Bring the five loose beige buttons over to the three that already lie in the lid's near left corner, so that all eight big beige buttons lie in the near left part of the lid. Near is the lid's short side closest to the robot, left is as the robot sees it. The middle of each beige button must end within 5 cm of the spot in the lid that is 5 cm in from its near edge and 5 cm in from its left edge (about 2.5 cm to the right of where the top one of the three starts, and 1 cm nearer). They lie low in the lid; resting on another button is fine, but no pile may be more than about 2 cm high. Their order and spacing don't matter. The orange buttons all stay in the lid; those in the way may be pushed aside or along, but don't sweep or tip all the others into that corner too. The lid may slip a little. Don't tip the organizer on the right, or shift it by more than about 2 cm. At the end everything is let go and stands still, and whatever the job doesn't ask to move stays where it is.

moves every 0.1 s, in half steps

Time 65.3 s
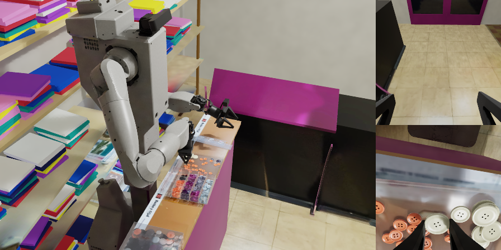C535 R497822633499600499517501599028e450756535 L563791674588536467466499406090e412782724

R500500506502500499510
R499500504502500499506
hold
hold
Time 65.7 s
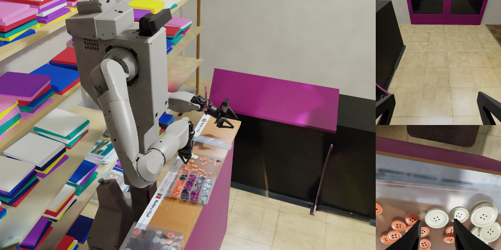C535 R497822634499600500517500599036e450756535 L563791674588536467466499406090e412782724

hold
R501500504
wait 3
R500486500
R502474499
R508452504498500501515
R514434510500500500515
R537420521499500498508
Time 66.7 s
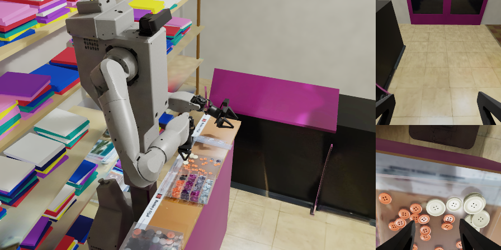C535 R498814634498600499517501599049e453755536 L563791674588536467466499406090e412782724

R555414533
R554430538e586464520
R546448534e582456515
R529470515
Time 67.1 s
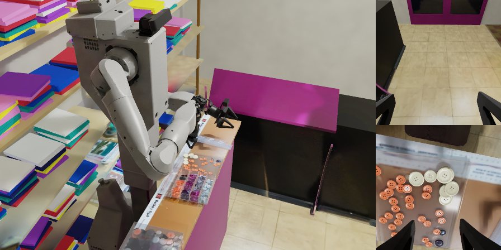C535 R506801642498600500516500599049e466751539 L563791674588536467466499406090e412782724

R520486503
R508498497
R497504499
hold
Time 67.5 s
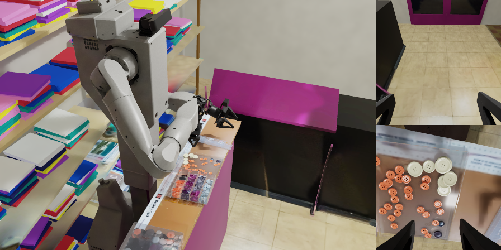C535 R508800642500600500516500599049e469749540 L563791674588536467466499406090e412782724

hold
hold
hold
hold
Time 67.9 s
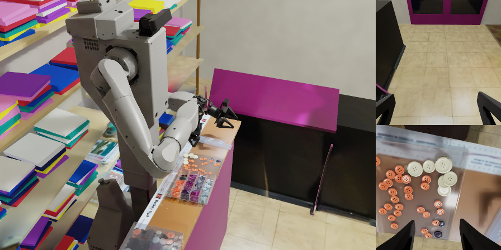C535 R508800642500600500516500599049e469749540 L563791674588536467466499406090e412782724

hold
hold
hold
hold
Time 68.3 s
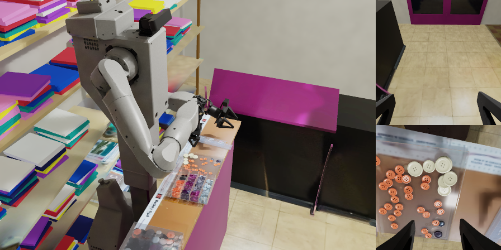C535 R508800642500600500516500599049e469749540 L563791674588536467466499406090e412782724

hold
hold
hold
hold
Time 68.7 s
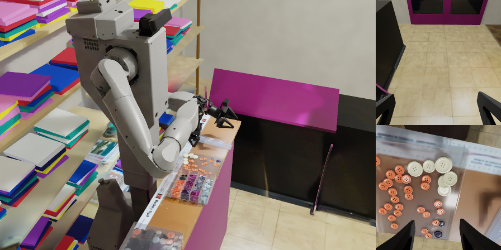C535 R508800642500600500516500599049e469749540 L563791674588536467466499406090e412782724

done
